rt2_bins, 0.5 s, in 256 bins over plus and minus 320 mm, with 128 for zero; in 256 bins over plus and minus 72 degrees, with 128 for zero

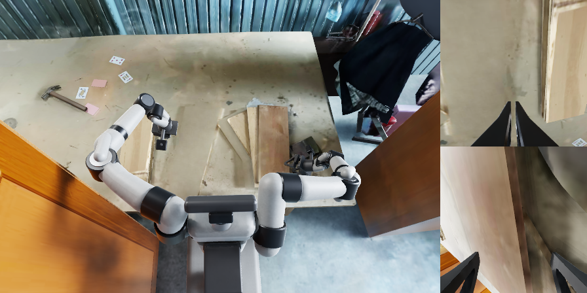R 339 -354 42, 27 67 -69, -25 -65 -72, 71. L 418 232 252, 2 12 -99, 9 99 12, 4. Camera -184 -4 1292, 46 0 -89, -3 -100 -2

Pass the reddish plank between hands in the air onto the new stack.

0 121 144 128 128 128 128 55 128 128 128 128 128 128 242
